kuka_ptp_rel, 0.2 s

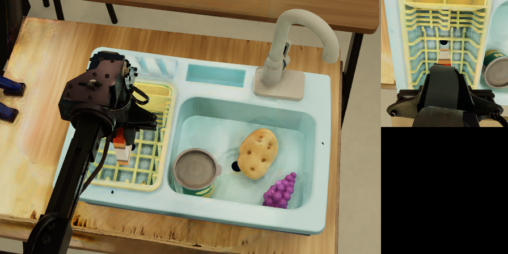R joints 2 8 -3 1 81 -4, 346 10 132, -1 1 -100, 8 -100 -1, 10. Camera 19 -150 817, 46 9 -88, 19 -98 0

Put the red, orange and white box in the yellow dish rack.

PTP_REL {A1 0.11, A2 0.02, A3 2.20, A4 0.18, A5 -2.53, A6 1.08}
GRIP(6.5)
